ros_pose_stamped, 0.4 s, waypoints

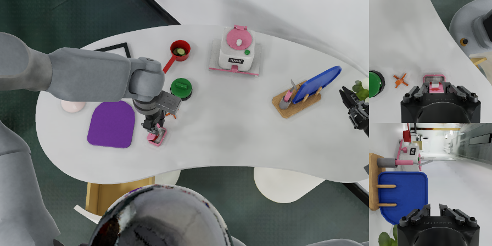R 528 -462 173, 85 53 1, -1 0 100, 19. L 424 74 76, -3 -8 -100, -92 39 0, 29. Camera 2 -20 1143, 39 2 -92, 4 -100 0
right_pose: {position: {x: 0.5284, y: -0.4624, z: 0.1726}, orientation: {x: 0.341, y: 0.615, z: 0.621, w: 0.346}}
right_gripper: {position: 0.0191}
left_pose: {position: {x: 0.4245, y: 0.0744, z: 0.0759}, orientation: {x: 0.551, y: -0.834, z: 0.024, w: 0.034}}
left_gripper: {position: 0.0290}

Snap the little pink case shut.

right_pose: {position: {x: 0.5285, y: -0.4624, z: 0.1727}, orientation: {x: 0.341, y: 0.615, z: 0.621, w: 0.347}}
right_gripper: {position: 0.0199}
left_pose: {position: {x: 0.4270, y: 0.0840, z: 0.0502}, orientation: {x: 0.554, y: -0.830, z: 0.036, w: 0.054}}
left_gripper: {position: 0.0304}
